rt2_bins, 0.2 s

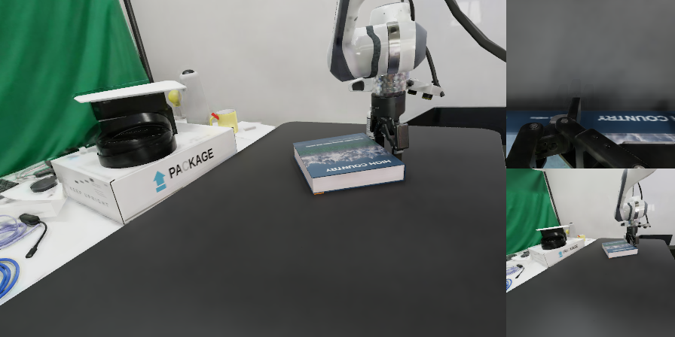R 471 -352 17, -3 -2 -100, -60 80 0, 90. Camera 316 429 354, 55 -73 -40, -83 -55 -13

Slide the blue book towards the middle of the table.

0 140 139 128 128 128 123 1
